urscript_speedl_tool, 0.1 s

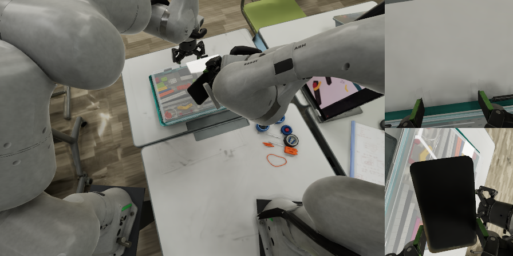R 56 543 389, -47 77 44, -56 -64 52, 79. L -35 675 580, 0 100 0, 96 0 29, 88. Camera 693, -3 94 34, 100 3 0

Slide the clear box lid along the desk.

speedl(in_tool([0.000, 0.000, 0.000, 0.00, 0.00, 0.00]), a=5) # right
rq_move(143) # right
speedl(in_tool([0.020, -0.002, -0.097, 0.00, 0.00, 0.00]), a=5) # left
rq_move(0) # left
